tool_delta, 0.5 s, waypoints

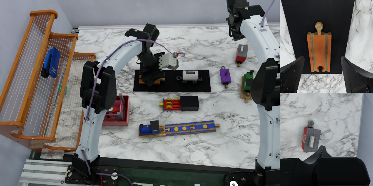R 353 721 661, 43 73 54, 88 -48 -5, 0. L -46 821 557, 33 94 -4, -7 -2 -100, 70. Camera 865, -10 86 50, 99 12 0

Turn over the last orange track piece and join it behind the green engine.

R500500500 L500495521503502501501
